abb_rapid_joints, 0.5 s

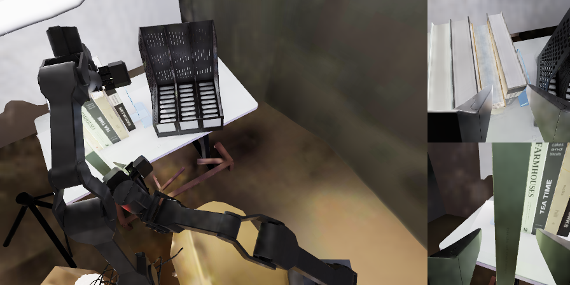R joints 71 137 100 26 20 4, 276 366 142, 63 76 -19, 77 -64 -1, 57. L joints 15 110 119 -56 -3 -3, 486 387 281, 65 23 -73, 33 -95 -1, 34. Camera 1 49 798, 49 3 -87, 1 -100 -2
T_ROB_R: MoveAbsJ [70.7,137.3,100.3,25.7,20.1,4.2], vmax, fine, tool0;
T_ROB_R: g_MoveTo 56.5;
T_ROB_L: MoveAbsJ [14.6,109.8,118.8,-56.0,-3.3,-2.9], vmax, fine, tool0;
T_ROB_L: g_MoveTo 34.5;

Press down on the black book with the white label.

T_ROB_R: MoveAbsJ [67.1,118.4,69.3,37.1,16.0,3.3], vmax, fine, tool0;
T_ROB_R: g_MoveTo 56.1;
T_ROB_L: MoveAbsJ [15.2,100.2,102.6,-53.9,-3.4,-3.7], vmax, fine, tool0;
T_ROB_L: g_MoveTo 55.2;
